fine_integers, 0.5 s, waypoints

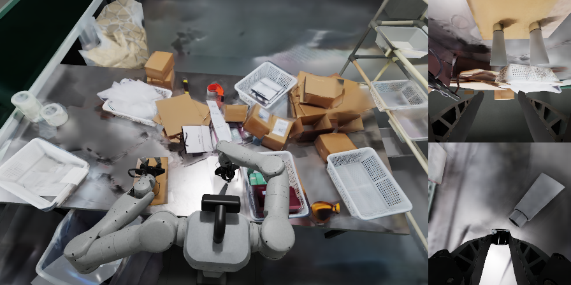R 400 -60 19, -22 -18 -96, -32 94 -10, 25. L 414 368 173, 89 9 -45, -10 99 0, 54. Camera -164 21 1305, 54 2 -84, 7 -100 2
40036,-5986,1942,4448,-28561,2092,2478,41404,36778,17286,-1033,20301,663,5360

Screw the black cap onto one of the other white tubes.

36789,-7391,8499,2047,-32648,-3717,0,41406,36781,17288,-1027,20312,680,5383
